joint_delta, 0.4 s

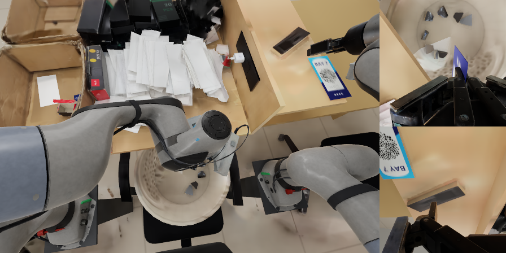R joints -2 -63 -8 -158 -5 125 -6, 349 -507 395, 48 -1 -87, -1 100 -2, 88. L joints -97 9 19 -125 -2 129 -137, 112 -72 150, 0 6 -100, -87 49 3, 2. Camera -12 0 852, 33 -9 -94, -15 -99 5

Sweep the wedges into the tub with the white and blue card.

L511483490477495499522498
